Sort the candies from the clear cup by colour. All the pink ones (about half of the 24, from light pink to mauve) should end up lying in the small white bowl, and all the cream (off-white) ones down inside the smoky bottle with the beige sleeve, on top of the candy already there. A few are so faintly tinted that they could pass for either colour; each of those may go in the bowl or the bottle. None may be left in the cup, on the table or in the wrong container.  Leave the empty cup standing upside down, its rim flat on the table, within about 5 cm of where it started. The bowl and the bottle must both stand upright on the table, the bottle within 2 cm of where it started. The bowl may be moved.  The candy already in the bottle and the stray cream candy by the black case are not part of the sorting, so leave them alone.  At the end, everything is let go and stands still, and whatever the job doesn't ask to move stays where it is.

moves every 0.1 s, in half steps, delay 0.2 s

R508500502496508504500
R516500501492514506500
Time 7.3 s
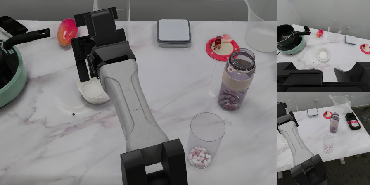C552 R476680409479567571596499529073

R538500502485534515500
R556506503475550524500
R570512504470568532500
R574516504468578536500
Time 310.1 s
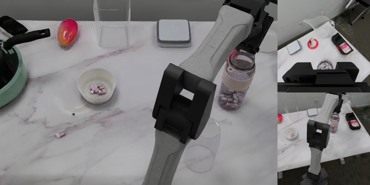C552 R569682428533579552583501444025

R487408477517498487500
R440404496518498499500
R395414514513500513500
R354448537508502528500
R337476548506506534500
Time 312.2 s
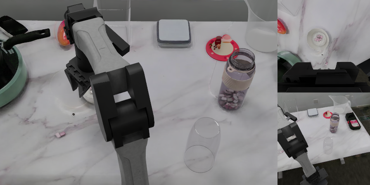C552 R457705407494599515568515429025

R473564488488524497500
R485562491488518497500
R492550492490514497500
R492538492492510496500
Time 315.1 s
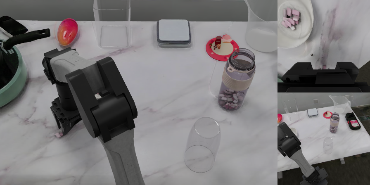C552 R447732397501600500556500417025

R496510502
R496504500
hold
hold
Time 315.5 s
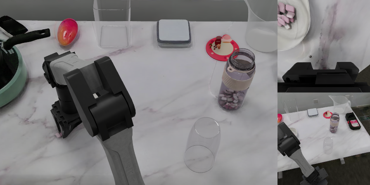C552 R446735397501600499555499416025

R498500500500502500476
R498500500500502500476
R498500500500500500490
R500500500500500500493
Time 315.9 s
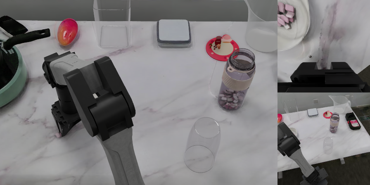C552 R446735397501600499555499416009

R500500500500500500493
R500500500500500500493
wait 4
R496472508508500506493
R491444515517500511493
R498396528523484513493
R502354540529468514493
R516360571545438513493
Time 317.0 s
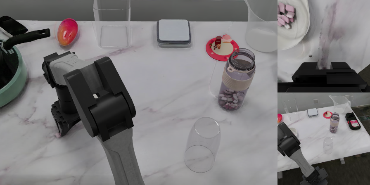C552 R446733397500600501555501416007

R530386598561414512493
R559426607566400498493
R578450601567392484493
R590460601568392470493
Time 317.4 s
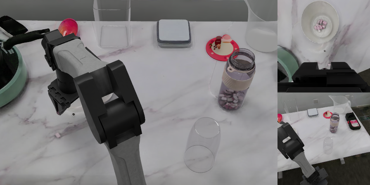C552 R446717407489598519574521436007

R602468594570394458493
R608490590567398444493
R609508588564402434493
R577540549539426446493
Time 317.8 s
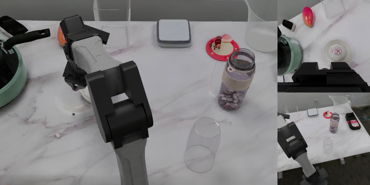C552 R455714425481586547596527490007

R545564515514452459493
R520560495499474476493
R511552491495488484493
R508528494498492492493
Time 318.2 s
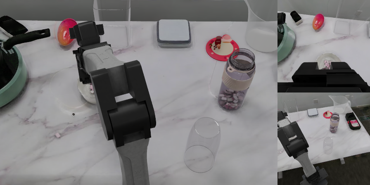C552 R463721433480580557596506527007

R504508502502496494493
R504502502502496496518
R504502502502496496518
R504502504502496496516
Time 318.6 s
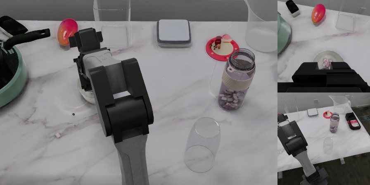C552 R464727431481582554596503529008

R506502504
R506502502
R506500504
R506502504
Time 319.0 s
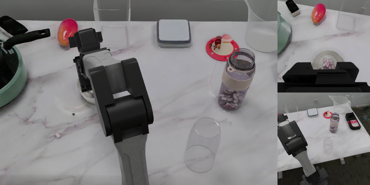C552 R464727431481582554595503529024

R506500504
R506502502
R506502502
R506500502
R506500502
R506500502
R506500502
R506500502
R504466506510498499500
R501432510518500503500
R490392503512494501500
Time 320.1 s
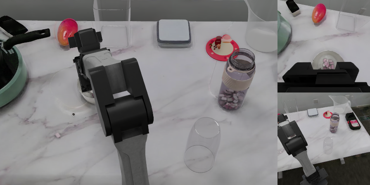C552 R464727431481582554595503531024

R480356495508490498500
R452352467495470486500
R429360444487452481500
R423394414478438473500
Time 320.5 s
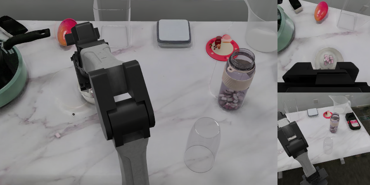C552 R463719426482587546594501535024

R428430404472432472500
R437500416468444472500
R440554431466458474500
R453574459473480482500
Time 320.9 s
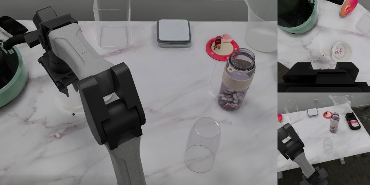C552 R452705408485596522577497563024

R467570478483494489500
R478546493494504496500
R484536497496508498500
R489532491494508498500
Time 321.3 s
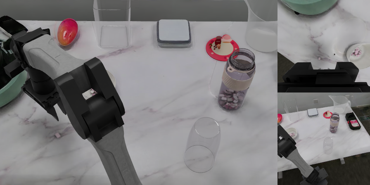C552 R444718399495600505567499574024

R491532489494508498500
R491524489496508498500
R489516491498508498500
R492510492498506500500
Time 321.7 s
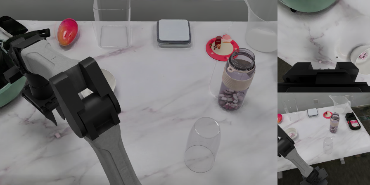C552 R443723398497600503568500573024

R494506496498506500500
R498502498
hold
hold
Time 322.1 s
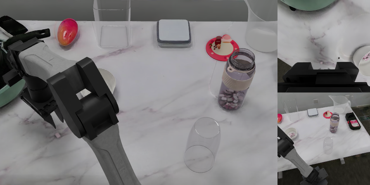C552 R442725397498600502568500573024

hold
hold
hold
R498508494498516500500
R499516488498528500500
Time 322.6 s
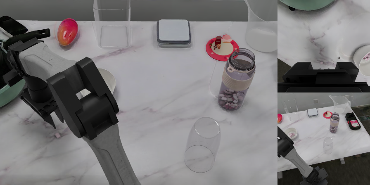C552 R442725397498600502569500572024

R497532484496526498500
R497544482494520496500
R495542484494512496500
R493538484494506496500
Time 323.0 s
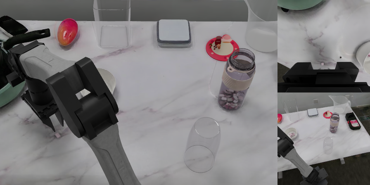C552 R442728396498600501576501565024

R493528488
R494520494
R498512496
R498508496
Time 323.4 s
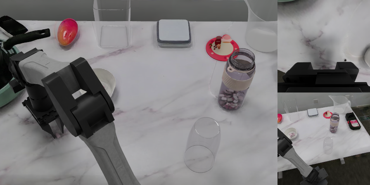C552 R441733395500600499579501562024

R500506496
R500504496
R500504496
R500504496
R500504496
R500504496
R498504496
R498504496
R498502496
hold
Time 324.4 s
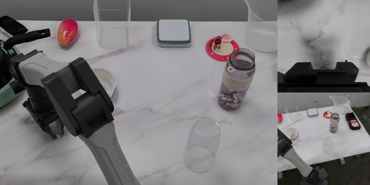C552 R441734394500600499579501561024

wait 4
R500502498500500500476
R500502500500500500476
R502500500500500500491
R502500502500500500493
R502500502500500500493
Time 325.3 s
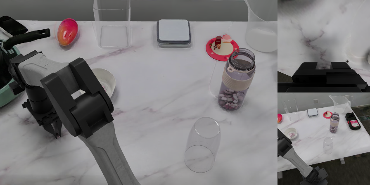C552 R441735394500600498579501561007

R502500500500500500493
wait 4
R496472506506500506493
R491442513515500511493
R496398532519504515493
R501354552525508519493
R522358605544518529493
R543378654563528540493
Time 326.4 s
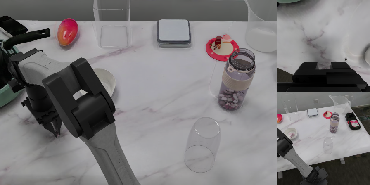C552 R441730394499600499579501561007

R586412669568534536493
R617444649562534526493
R627486619553532515493
R628512600549530509493
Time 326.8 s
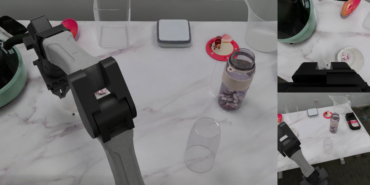C552 R446714419479592534588502548007

R585540549524522503493
R543558507504514498493
R510542491496506498493
R498534492496504498493
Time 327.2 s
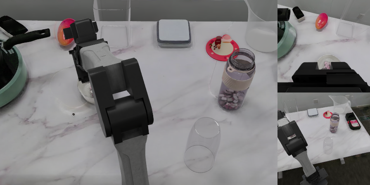C552 R463721434480580556594501533007

R496522494
R496510496498502500493
R498504500498502500519
R500502504500502500519
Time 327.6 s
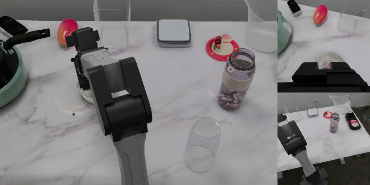C552 R463727432481582554595501532007

R502500504500502498517
R502498504
R502496504
R502496504
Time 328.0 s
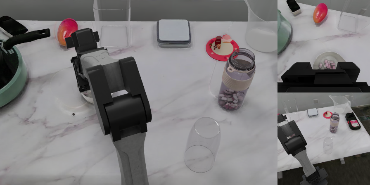C552 R462727432481582554595502531026

R502496504
R502496504
R502496504
R502496504
R500496504
R500496504
R500496504
R500496504
R500496504
R499460510510502503500
R497424514518502505500
R495378514516500505500
R493336512514500505500
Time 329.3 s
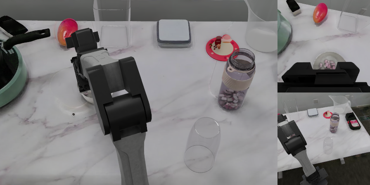C552 R462727432481582554595502531026

R486302503512500505500
R481286485510498505500
R483306445500496502500
R487330419492496500500
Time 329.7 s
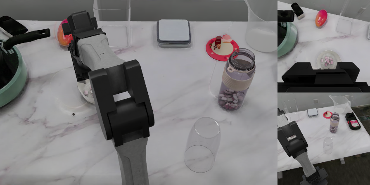C552 R462710428482586548595502531026

R495364390484498497523
R501388378482498497523
R502432372473500492537
R502466372467504488523
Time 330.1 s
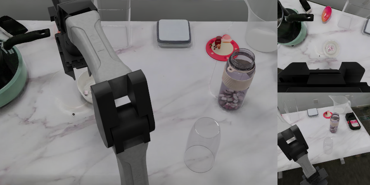C552 R461689410485594532594503534044

R491510414473506490513
R479542455484510493500
R483552481488510495500
R487546491490510495500
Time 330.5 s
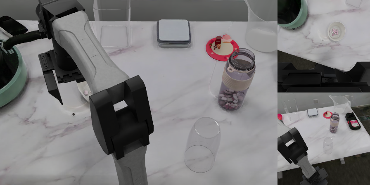C552 R461688391493599512594502534075

R490536499494508496500
R490530497496506496500
R492520496
R492516496498502498500
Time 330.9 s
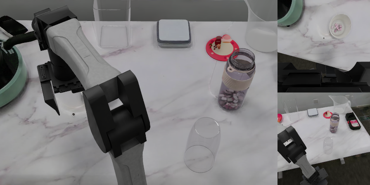C552 R458695389496600506595502531075

R496508500
R500506500
hold
hold
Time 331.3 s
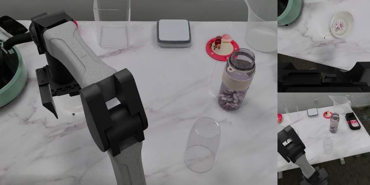C552 R457697389497600505596501530075

hold
hold
hold
hold
hold
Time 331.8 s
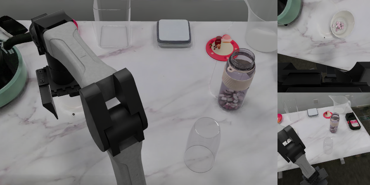C552 R457698389498600504596501530075

hold
hold
hold
hold
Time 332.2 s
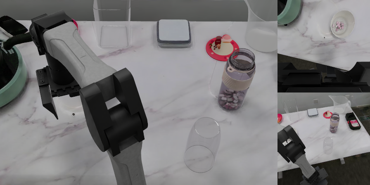C552 R457698389498600504596501529075

hold
hold
hold
hold
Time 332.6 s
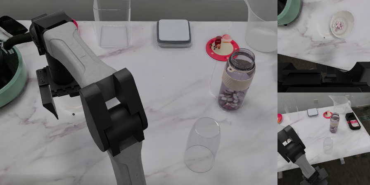C552 R457698389498600504596501529075

hold
hold
hold
hold
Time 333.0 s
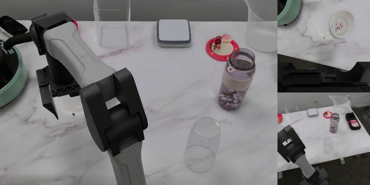C552 R457698389498600504596501529075

done
